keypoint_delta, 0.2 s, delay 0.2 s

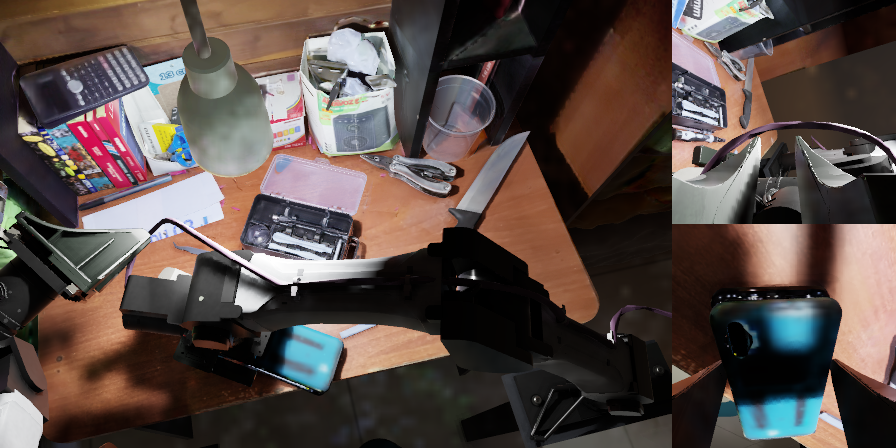R -105 739 164, -11 98 14, 34 -10 93, 78. L -220 540 230, 65 2 76, 30 -93 -23, 25. Camera 762, 0 91 41, 100 0 0

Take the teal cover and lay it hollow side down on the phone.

R499498499504497508494502483 L500500500501495499499504501
